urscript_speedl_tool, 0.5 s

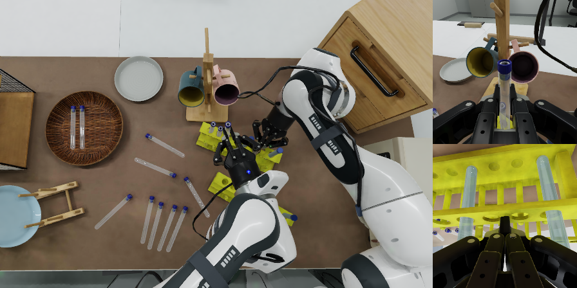R 162 793 116, -36 73 -58, 85 0 -53, 0. L 48 652 140, -28 39 88, 96 4 29, 15. Camera 897, 2 99 16, 100 -2 0

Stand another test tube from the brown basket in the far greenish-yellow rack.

speedl(in_tool([0.000, 0.000, 0.000, 0.00, 0.00, 0.00]), a=5) # right
rq_move(255) # right
speedl(in_tool([-0.025, 0.015, 0.016, -0.09, 0.14, 0.01]), a=5) # left
rq_move(255) # left
